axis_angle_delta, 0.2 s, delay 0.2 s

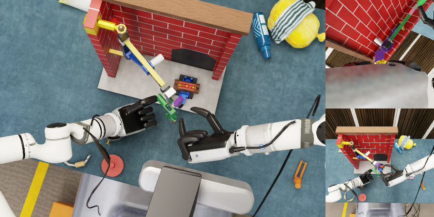R 361 -37 391, 72 67 -19, -62 50 -60, 33, tips -13 73 129, -12 128 135, -17 90 80, -35 89 75, -54 94 72. L 427 48 186, 78 -55 30, 22 -21 -95, 14, tips 20 76 128, 23 115 133, 24 86 78, 40 87 71, 58 93 65. Camera 195 -17 1360, 17 4 -98, 21 -98 0

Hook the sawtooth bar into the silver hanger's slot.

right position: 0.0 0.0 0.0; gripper: 3.9; thumb: 0.0 0.1 0.0; index: 0.0 -0.1 0.0; middle: 0.0 0.0 0.0; little: 0.0 0.0 0.0
left position: 0.6 -0.7 1.8; rotation: 0.76 -0.54 -0.37 2.7; gripper: 0.0; thumb: 0.0 0.0 0.0; index: 0.0 0.0 0.0; ring: 0.0 0.0 0.0
